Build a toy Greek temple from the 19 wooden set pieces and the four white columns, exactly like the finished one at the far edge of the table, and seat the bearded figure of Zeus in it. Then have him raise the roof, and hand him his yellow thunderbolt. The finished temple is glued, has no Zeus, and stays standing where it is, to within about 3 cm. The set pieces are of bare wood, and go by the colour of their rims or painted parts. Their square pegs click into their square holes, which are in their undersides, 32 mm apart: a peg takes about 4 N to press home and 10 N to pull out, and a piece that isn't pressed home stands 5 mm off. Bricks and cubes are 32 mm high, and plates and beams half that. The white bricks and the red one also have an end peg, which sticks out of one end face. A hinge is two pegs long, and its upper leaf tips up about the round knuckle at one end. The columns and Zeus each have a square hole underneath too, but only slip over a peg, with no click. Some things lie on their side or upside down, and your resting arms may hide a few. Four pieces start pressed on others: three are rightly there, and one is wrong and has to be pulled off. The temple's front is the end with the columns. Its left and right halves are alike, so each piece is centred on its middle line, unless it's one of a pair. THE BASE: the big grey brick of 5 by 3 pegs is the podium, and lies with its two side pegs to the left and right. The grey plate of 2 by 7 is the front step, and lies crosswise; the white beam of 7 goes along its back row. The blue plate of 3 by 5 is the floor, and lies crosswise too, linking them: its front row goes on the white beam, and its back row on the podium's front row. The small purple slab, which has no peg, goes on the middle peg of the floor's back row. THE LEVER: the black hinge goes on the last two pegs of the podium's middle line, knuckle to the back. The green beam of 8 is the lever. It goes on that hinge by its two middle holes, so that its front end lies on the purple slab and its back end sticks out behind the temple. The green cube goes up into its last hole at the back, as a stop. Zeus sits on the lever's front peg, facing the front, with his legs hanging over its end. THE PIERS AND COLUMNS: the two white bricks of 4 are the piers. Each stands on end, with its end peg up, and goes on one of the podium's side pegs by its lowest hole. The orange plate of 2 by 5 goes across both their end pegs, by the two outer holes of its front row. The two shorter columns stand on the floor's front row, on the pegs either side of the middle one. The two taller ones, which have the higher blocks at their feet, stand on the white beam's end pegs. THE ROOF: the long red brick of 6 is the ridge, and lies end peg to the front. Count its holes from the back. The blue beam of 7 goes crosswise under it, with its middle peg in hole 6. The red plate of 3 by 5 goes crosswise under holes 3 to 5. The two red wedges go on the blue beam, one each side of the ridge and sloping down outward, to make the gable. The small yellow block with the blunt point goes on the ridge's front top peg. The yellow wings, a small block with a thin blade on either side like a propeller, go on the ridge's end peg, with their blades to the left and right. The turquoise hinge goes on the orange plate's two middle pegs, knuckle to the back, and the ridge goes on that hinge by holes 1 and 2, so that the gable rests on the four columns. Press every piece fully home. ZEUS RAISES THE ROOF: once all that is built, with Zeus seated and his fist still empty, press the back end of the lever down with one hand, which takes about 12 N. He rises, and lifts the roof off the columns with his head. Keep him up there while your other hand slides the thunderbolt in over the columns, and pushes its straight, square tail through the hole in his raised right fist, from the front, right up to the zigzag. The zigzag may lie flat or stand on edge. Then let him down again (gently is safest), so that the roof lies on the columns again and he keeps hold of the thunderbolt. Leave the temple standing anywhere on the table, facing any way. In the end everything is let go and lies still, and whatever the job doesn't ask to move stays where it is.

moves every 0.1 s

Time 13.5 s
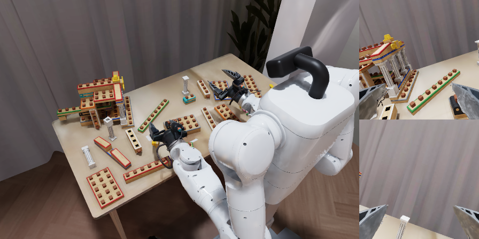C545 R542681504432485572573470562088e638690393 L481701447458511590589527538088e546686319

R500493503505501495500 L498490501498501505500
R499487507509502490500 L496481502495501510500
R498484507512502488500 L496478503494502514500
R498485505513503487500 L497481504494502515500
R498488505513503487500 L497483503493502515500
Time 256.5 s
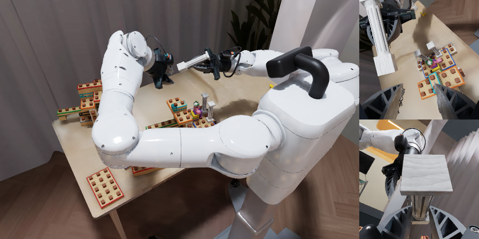C545 R511646472414475456470455584020e642644470 L495651455549576543502548413042e466616349

R513523493500500490490 L489525478500511511500
R512520496500500492490 L493519484500508508500
R512521495500500490490 L494519484500508508500
R516528493500500485490 L491524480500511512500
R513520495501500490490 L493518485499508508500
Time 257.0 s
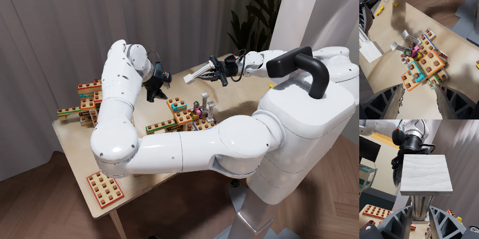C545 R518658469410492456462462584020e650641468 L490661446542584536479547415042e466617344

R512519494501500490490 L495518485500509508500
R515527493500501485490 L491524480501512511500
R518530492500501483490 L491528477500513513500
R518529491500501483490e516496492 L491528477500513513500
R518528492500502483490e515496492 L492527477500514513500
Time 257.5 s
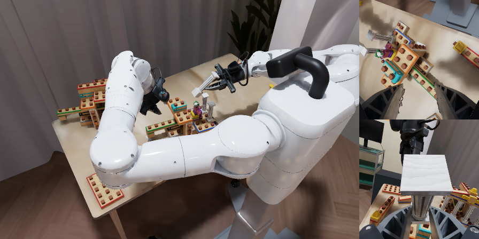C545 R525670466411515458455472585020e656637465 L486672437531590530454542422042e467619338

R518527492500502484490 L491528477500514513500
R517527492501502484490 L492527477500514512500
R517528493501503483490 L492528476500513512500
R517527493501504483490 L492528477501513512500
R517528493501504484490 L493528476500514512500
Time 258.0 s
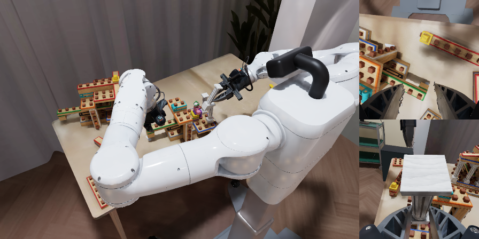C545 R534687462418544464454487588020e662634462 L480687424513596525425526439042e469622329

R510516495500502491490 L496518484499508507500
R510517495500502491490 L497518486500508507500
R514525495501504487490 L492524482501511511500
R511519495501503490490 L497520483499508506500
R509519496501502491490 L497520484499508506500
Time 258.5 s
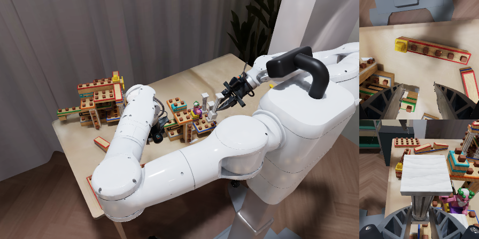C545 R540697460426559468457495590020e663633461 L476697417502597524413514452042e471623323

R511525497501503490490 L493524484500510509500
R509523495500503491490 L497524482499508507500
R506520496500502493490 L499520490500506505500
R503516497501501496490 L499518495500504503500
R502514498500501497490 L500516496500503502500
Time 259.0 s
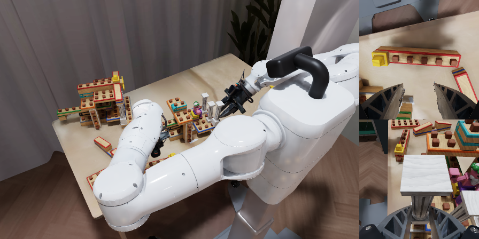C545 R543707458432567472460498592020e662634462 L474707412494597525407504463042e473624319

R502512499500501497490 L499513497500503502500
R502510500 L500511497
R502509500500500498490 L499510498500501502500
R502508500 L499509498
R502507500500501498490 L501509498499502501500
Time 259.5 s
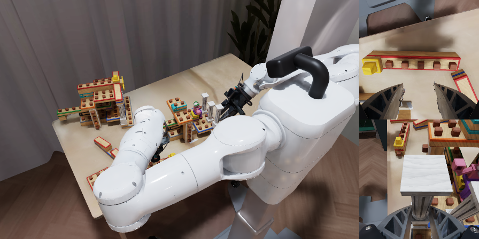C545 R544711458434569473461499592020e661636462 L473712411492596525406501466042e473625319

R502508500 L500508498499502501500
R501506499e499507499 L500507498
R501504500 L500504499
hold
hold
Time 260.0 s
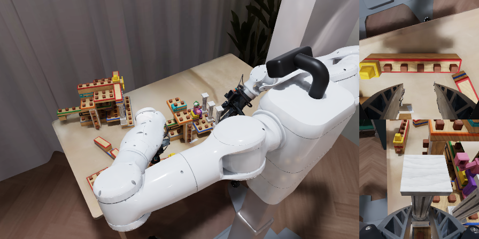C545 R544713458434570473462500592020e661637462 L473713411491597525406500467042e473626320

hold
hold
R500503501500500499490
R499506501
R499508500
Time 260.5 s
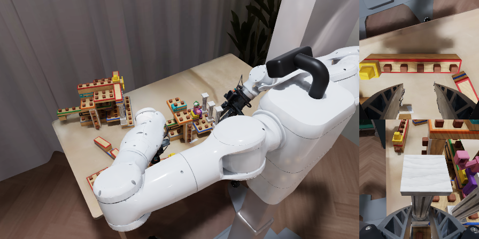C545 R544714458435571473462500592020e660638462 L473714411491597525406500467042e473626320

R500506500
R501506499
R500507500
R501507499
R501504500
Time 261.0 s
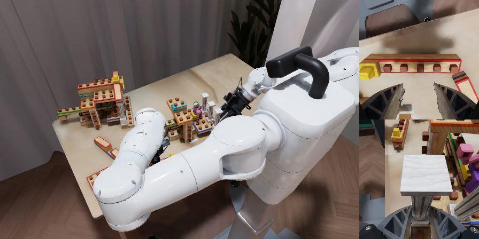C545 R544717458435570473462500592020e660639462 L473714411491597525406500467042e473626320

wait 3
R500503500
R499506500
R500507500500501499490
R501505500
R502504500
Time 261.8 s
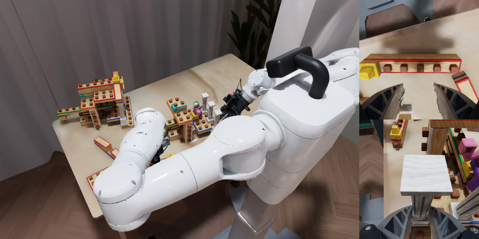C545 R543719458435571473462500593020e659640463 L473714411491597525406500467042e473626320

R503505500
R502504500
R502503500
R500500500
hold
R500499500
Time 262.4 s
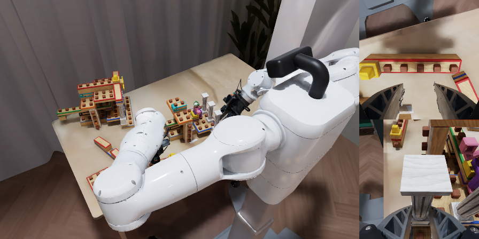C545 R543719458435571473462500593020e659640463 L473714411491597525406500467042e473626320

hold
hold
R500500500500500501514
R500500500500500501513
R501500500500500500511
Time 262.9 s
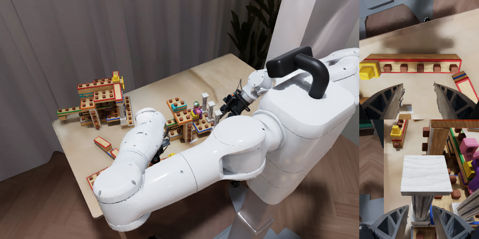C545 R543719458434570473462500593031e659640462 L473714411491597525406500467042e473626320

hold
hold
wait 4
R505486502
R510472505
R512463509
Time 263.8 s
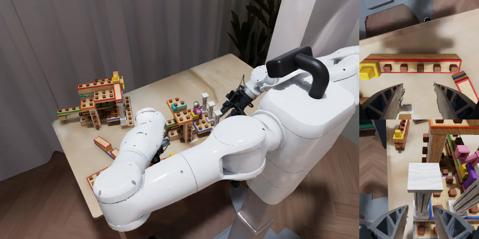C545 R547712459435571473462501593032e663636461 L473714411491597525406500467042e473626320

R513461508
R521461512502499498500
R528461517504497496500
R528469522505497496500
R526479522505498496500
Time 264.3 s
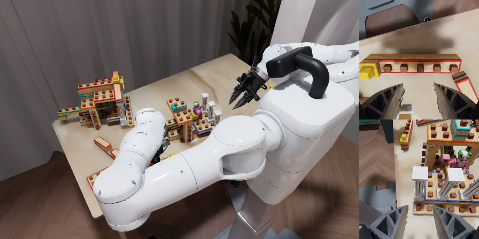C545 R560696465440575473458499591032e671626455 L473714411491597525406500467042e473626320

R527485521504498496500
R517491514503499497500
R517493516503499497500
R525494517503497496500
R529493524504498495500
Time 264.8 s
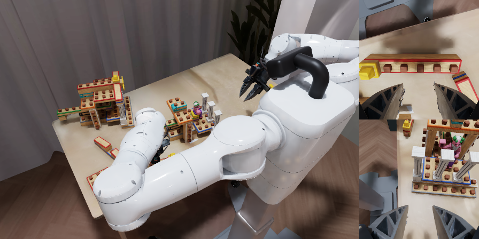C545 R572692473448581474454498589032e675623451 L473714411491597525406500467042e473626320

R517495515503499497500
R517495515503499497500
R526496518504497495500
R530496524505498495500
R517497516503499497500
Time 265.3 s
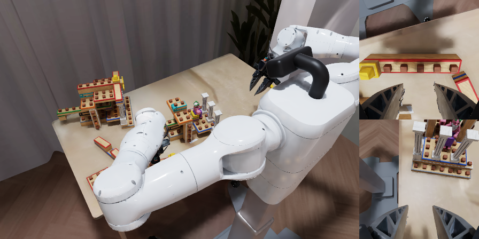C545 R584690482455586477450497586032e677621449 L473714411491597525406500467042e473626320

R518497515502499497500
R525496518503497495500
R530495523505497494500
R517496515503499497500
R518497515503499497500
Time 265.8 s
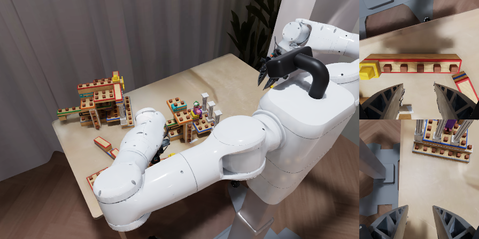C545 R596689489463591480446497584032e677620448 L473714411491597525406500467042e473626320

R525497518504497495500
R529495522505497494500
R518496514503499497500
R518497515503499497500
R525497519503497495500
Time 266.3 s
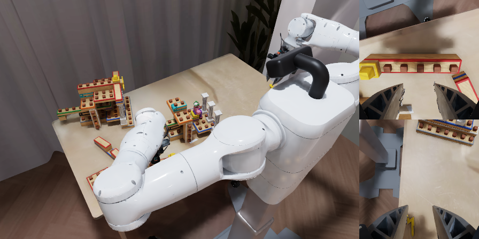C545 R608688497473595484441497581032e678620447 L473714411491597525406500467042e473626320

R529495522504497494500
R517496514503498497500
R517497514503498497500
R526497518504498495500
R529496522504498495500
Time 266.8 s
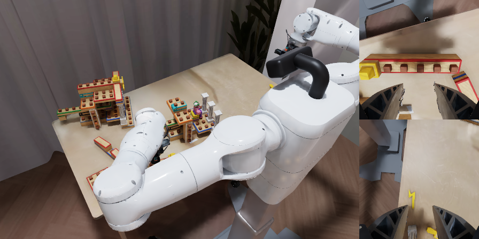C545 R621687506482598489436497577032e678620447 L473714411491597525406500467042e473626320

R518497514502498497500
R517497514502499497500
R524498517503497496500
R531498520503497494500
R521499513502499496500
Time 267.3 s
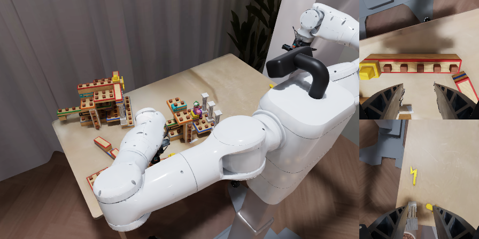C545 R633686514489599494433497574032e677618447 L473714411491597525406500467042e473626320

R520500512501499496500
R525501516502498496500
R527501518502498496500
R520501513502499497500
R513507509501500497500
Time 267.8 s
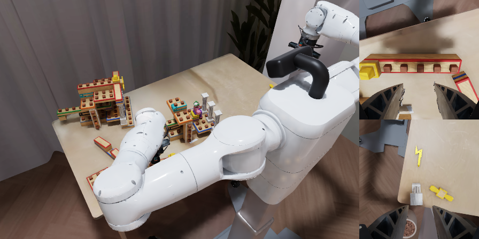C545 R644686521496600498430499572032e677617448 L473714411491597525406500467042e473626320

R508511506501499498500
R505512504
R507511503500500499500
R505509503
R503508502500499499500
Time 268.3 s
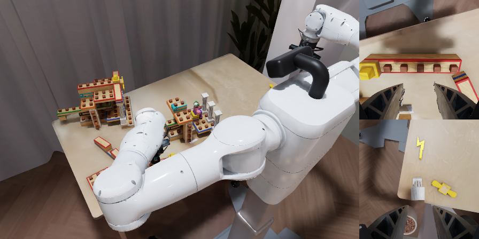C545 R647690524498600499429500571032e676618449 L473714411491597525406500467042e473626320

R503508502e499496501
R504508502e499496500
R506507502500500499500
R503504502
hold
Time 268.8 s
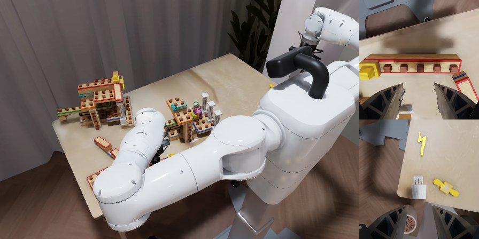C545 R648693524499600499429500570032e676618450 L473714411491597525406500467042e473626320

hold
hold
hold
R499512500501500499520
R499522500501500499520
R500519496500500499511
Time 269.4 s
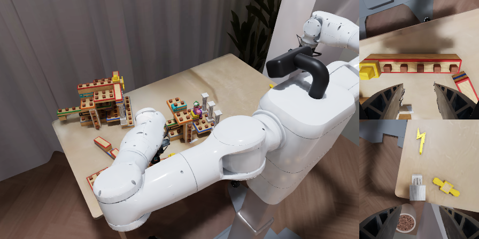C545 R648698525500600501429499570050e676618450 L473714411491597525406500467042e473626320

R500516497
R501515498
R500516498
R500510498
R500508498
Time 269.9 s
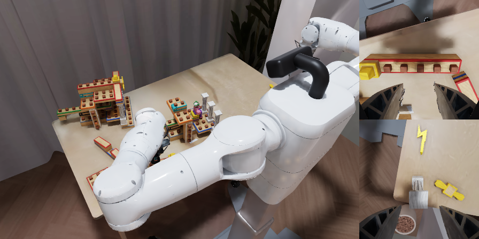C545 R648703525500600501429499570051e676620450 L473714411491597525406500467042e473626320

R500508499
R500510499
R499510499
R500509498
R500508498
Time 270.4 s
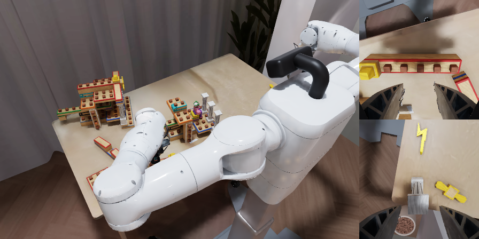C545 R648707525500600501429499570051e675621450 L473714411491597525406500467042e473626320

R501505499
R500503499
R500502499
hold
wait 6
R500500500500500500460 L500500500500501501540
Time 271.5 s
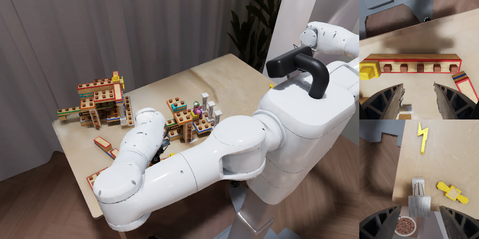C545 R648708525500600501429500570044e675622450 L473714411491597525406500467049e473626320

R500500500500500500460 L500500500500501501540
R500500500500500500462 L501500499500500500531
R500500500500500500473 L501500499500500500511
R500500500500500500473
R500500500500500500473
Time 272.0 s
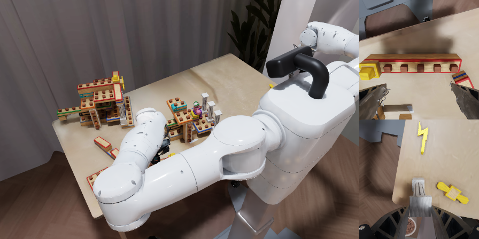C545 R648708525500600501429500570028e675622450 L473714411491596525405499468086e473626320

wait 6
R499485500
R498470500
R498474503
R485482501501501500490
R473484496500502500490
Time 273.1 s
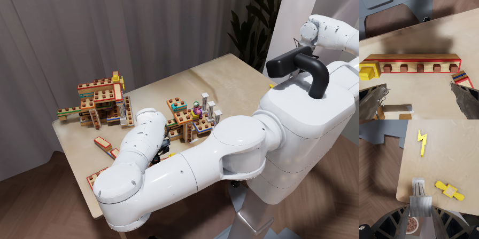C545 R645700523502600500430502572028e675620450 L473714411491596525405499468086e473626320

R466481497501502502490
R465485497501502501490
R463489496501502501490
R461492496501502502490
R464492496500502500490
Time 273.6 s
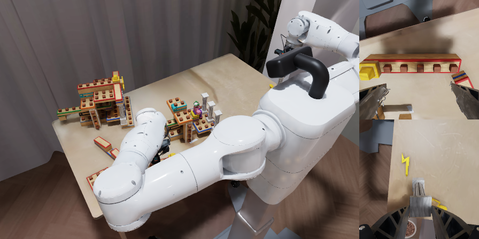C545 R628695521500600501434500575028e672626454 L473714411491596525405499468086e473626320

R463493495500502500490
R462493495500502500490
R460493494500502500490
R463493495500503500490
R466494495
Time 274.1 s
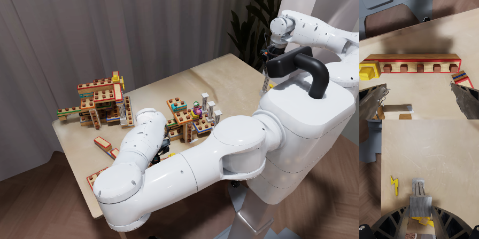C545 R610693518500600500438500579028e665624461 L473714411491596525405499468086e473626320

R465495495501502500490
R464495494501503500490
R465496493500503500490
R465496494500503500490
R465496494500503500490
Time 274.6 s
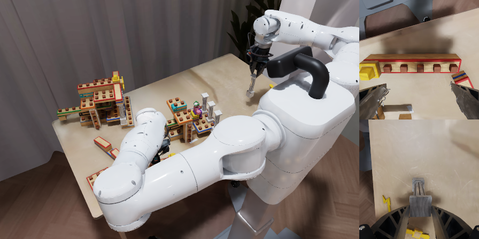C545 R593692515500600500443500582028e657622467 L473714411491596525405499468086e473626320

R466496494500503500490
R466496495500503500490
R465496494500503500490
R466495494500503500490e474487510
R466495494500503500490e473485509
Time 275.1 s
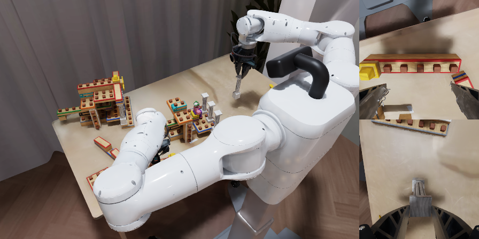C545 R573690511500600500448500586028e642619474 L473714411491596525405499468086e473626320

R467495498501503500490
R467496496500503500490
R466496495500503500490
R464496494500503500490e469487504
R465496494500503501490e469485503
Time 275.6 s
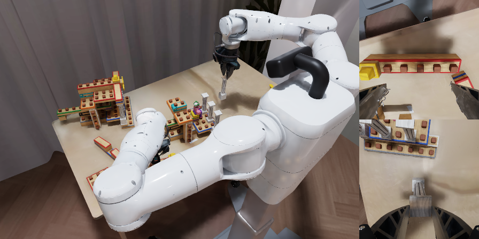C545 R555689508500600499453500588028e627615477 L473714411491596525405499468086e473626320

R468495498501503500490
R467496497500504500490
R466497495500503500490
R465499494500503500490e465491496
R467500494500503500490e466490495
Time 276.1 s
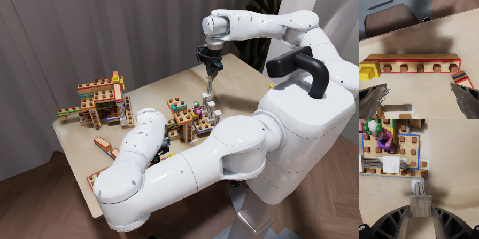C545 R538688505500600499458501591028e611612476 L473714411491596525405499468086e473625320

R474499499 Le499495501
R480499499500502500490 Le499495501
R486505498
R491509499500502500490e488497497
R493510498e490495497
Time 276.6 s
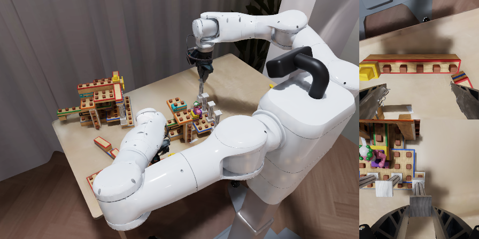C545 R529691503500600500461500592028e601611474 L473714410491596525405499468086e472625320

R496507502
R496505501
R496506499
R496506499499501500490
R495506499e493496497
